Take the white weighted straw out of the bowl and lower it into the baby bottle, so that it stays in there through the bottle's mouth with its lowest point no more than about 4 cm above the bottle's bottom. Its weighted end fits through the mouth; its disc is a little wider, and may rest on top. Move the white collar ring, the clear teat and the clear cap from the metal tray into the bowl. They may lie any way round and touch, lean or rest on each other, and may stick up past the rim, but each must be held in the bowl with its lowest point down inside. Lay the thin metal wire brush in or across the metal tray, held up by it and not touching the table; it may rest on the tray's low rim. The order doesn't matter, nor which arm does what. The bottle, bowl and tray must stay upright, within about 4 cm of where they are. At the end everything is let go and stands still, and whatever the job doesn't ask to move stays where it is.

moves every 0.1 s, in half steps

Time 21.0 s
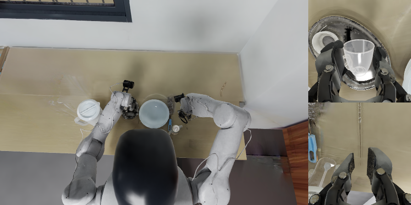C570 R548811335500600499596501529020e574684298 L455809364508594533597500478045e417748272

L502460504
L502482501
L502492501
hold
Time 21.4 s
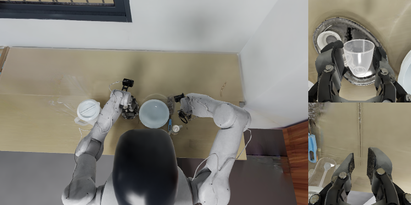C570 R548811335500600499596501529020e574684298 L455806365508594533597500477045e416747273

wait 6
L508492494
L519482487
L547468469
L570460454
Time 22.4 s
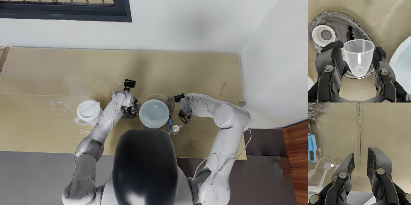C570 R548811335500600499596501529020e574684298 L461801360507594533598500479045e417748272

L597468440e509500502
L609478432e513498506
L610490428
L613496427
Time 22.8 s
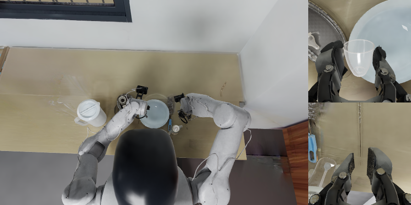C570 R548811335500600499596501529020e574684298 L482797347507594534598500479045e420749272

L599528434
L583556444e538512492
L546574463e526514488
L521578481
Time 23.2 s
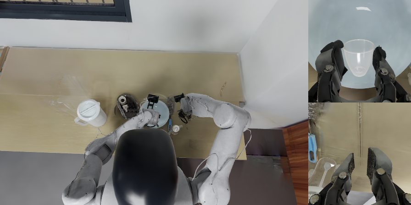C570 R548811335500600499596501529020e574684298 L495807338508594534597499478045e427752270

L506562492
L504544493
L501520498499500502514
L500506497499500502511
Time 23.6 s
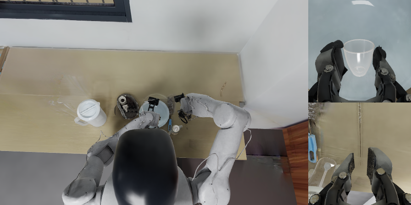C570 R548811335500600499596501529020e574684298 L496815337508594533598500478050e429754268

L501500498500502500509
hold
hold
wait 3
L502484501
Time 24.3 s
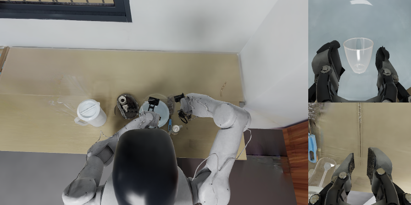C570 R548811335500600499596501529020e574684298 L496814337508594533597500477055e428754268

L502470501
L489432509500496500500
L477406512
L436422536502486501500
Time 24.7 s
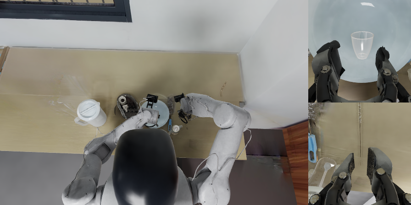C570 R548811335500600499596501529020e574684298 L494803337507595531598500479055e426751271

L398458550500476500500
L374484554497470500500
L374492551494470501500e438474508
L374504551494468501494e447472508
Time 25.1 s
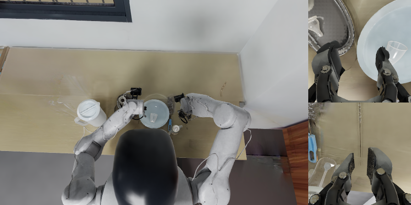C570 R548811335500600499596501529020e574684298 L469799347501596529600499499054e414746273

L367508556496464502494
L388528544494458501494
L405540538493454499500
L444538521493466499500
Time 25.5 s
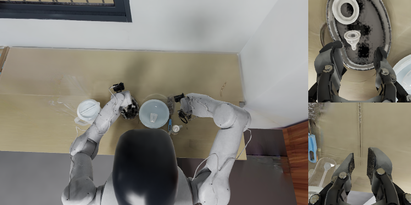C570 R548811335500600499596501529020e574684298 L447804356493597525596500527048e410744273

L470528511496478499500
L491512505498490499500
L496506499
hold
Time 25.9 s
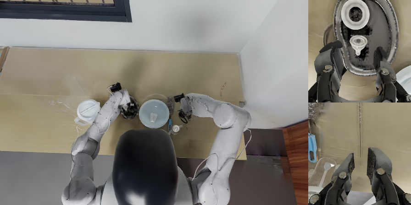C570 R548811335500600499596501529020e574684298 L445807357492597523594500534048e412745274

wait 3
L504512498
L505526497
L505548494
L504560495
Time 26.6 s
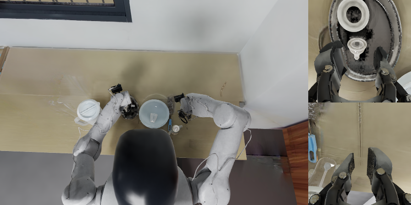C570 R548811335500600499596501529020e574684298 L446813357492597524594499534048e414747272

L502552494
L501538496
L500518497497500500460
L500506497497500500460
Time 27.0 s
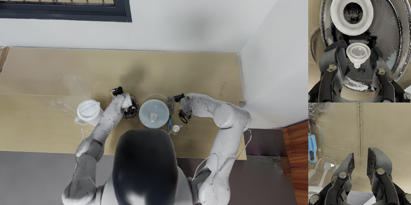C570 R548811335500600499596501529020e574684298 L446820356492597522594500534031e417749271

L502500501500500500465
L502500501500502500475
L502500501500502500475
L500498500500500500475
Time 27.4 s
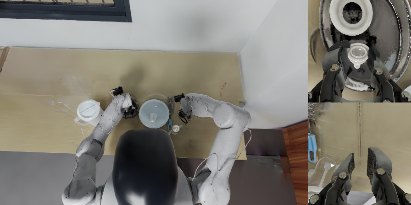C570 R548811335500600499596501529020e574684298 L446820356492597522594500534026e416749272

L500488500
L499476502
L499452504
L498436506
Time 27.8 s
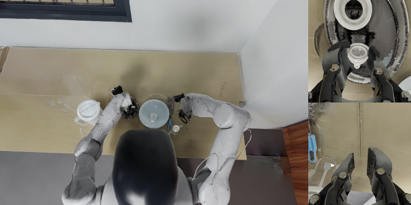C570 R548811335500600499596501529020e574684298 L446815355492597521594500534026e415748272

L499444507
L498460506
L499480504
L499490504
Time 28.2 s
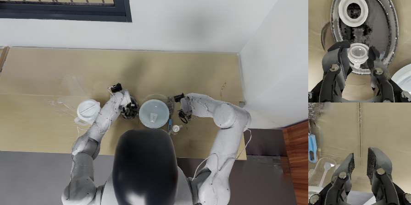C570 R548811335500600499596501529020e574684298 L446807356493597522594500534026e412745274

hold
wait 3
L509488502502504501490
L518480500500510500490
L554464495500522500490
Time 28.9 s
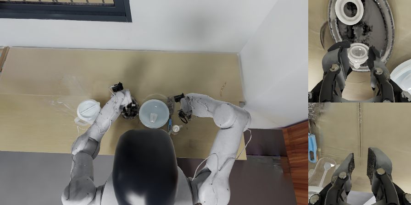C570 R548811335500600499596501529020e574684298 L448805356493597522595500531026e412744274

L582452493500530500490
L613458493503540500490
L624470492503542500490
L632486488500542500490e559476529
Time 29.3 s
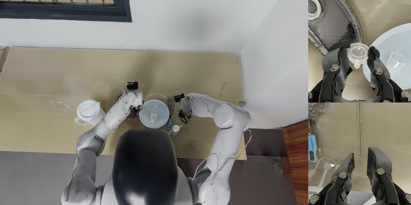C570 R548811335500600499596501529020e574684298 L472798353500597524600500502026e420741279

L632496488500540500490e567472530
L609524492502534501490
L596550491500528500490
L557572491497514500490
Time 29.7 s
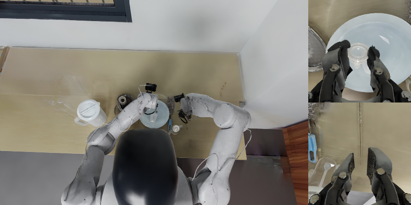C570 R548811335500600499596501529020e574684298 L493803352505597524598500479026e433739281

L529578490497506500490
L506562492
L504544493
L503522497499500502520e505494504
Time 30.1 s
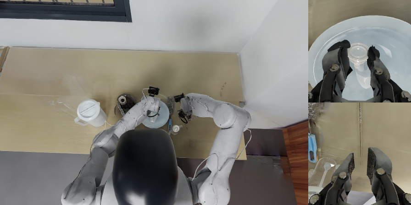C570 R548811335500600499596501529020e574684298 L495814351506597523598500478027e438741280

L501508496497500500520e499492507
L496498505502500501517
L496500502
hold
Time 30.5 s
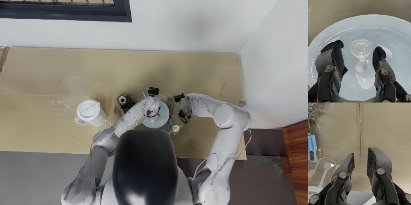C570 R548811335500600499596501529020e574684298 L495814352505597523598500478045e438740280

hold
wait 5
L500486500
L500470500
L489436507503498500500
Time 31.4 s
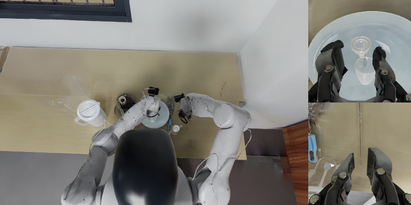C570 R548811335500600499596501529020e574684298 L495810351505597523598500479045e436739281

L477408512504494501500
L432428529510482501505
L397460539516472500505
L370488540514464502507
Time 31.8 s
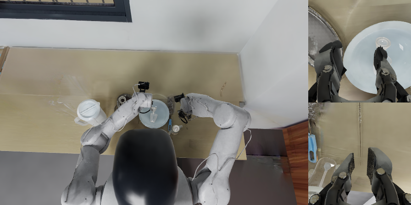C570 R548811335500600499596501529020e574684298 L479798357500595531600502495050e423738282

L377496538513466503505e429500488
L377504538515462504507e445504485
L377508538518458507505
L398520529518454507506
